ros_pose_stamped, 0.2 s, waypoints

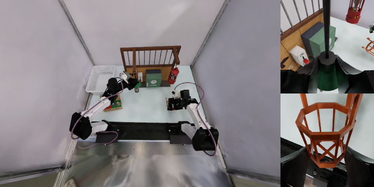R 178 -245 90, 34 35 -87, 24 -93 -28, 64. L 319 60 301, 58 -81 0, -81 -58 0, 30. Camera -180 7 961, 50 2 -86, 1 -100 -2
right_pose: {position: {x: 0.1776, y: -0.2448, z: 0.0903}, orientation: {x: -0.963, y: -0.090, z: -0.194, w: 0.166}}
right_gripper: {position: 0.0639}
left_pose: {position: {x: 0.3191, y: 0.0600, z: 0.3010}, orientation: {x: 0.627, y: -0.324, z: 0.630, w: 0.323}}
left_gripper: {position: 0.0300}

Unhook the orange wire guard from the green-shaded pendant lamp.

right_pose: {position: {x: 0.1760, y: -0.3145, z: 0.0924}, orientation: {x: -0.994, y: 0.004, z: -0.088, w: 0.061}}
right_gripper: {position: 0.0233}
left_pose: {position: {x: 0.3189, y: 0.0599, z: 0.3010}, orientation: {x: 0.628, y: -0.324, z: 0.630, w: 0.324}}
left_gripper: {position: 0.0000}
